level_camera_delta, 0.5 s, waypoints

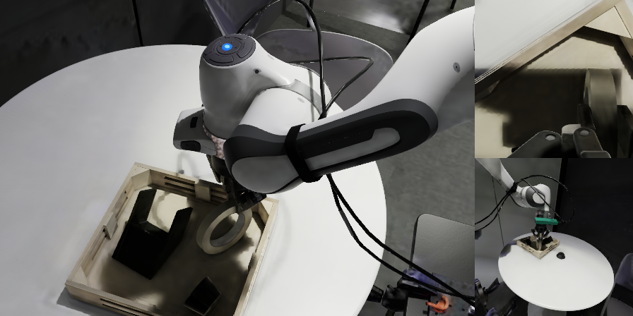R 0 778 540, 3 100 0, 61 -2 -79, 19. Camera 884, 0 77 64, 100 0 0

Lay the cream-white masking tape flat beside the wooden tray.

R500501498500500503481
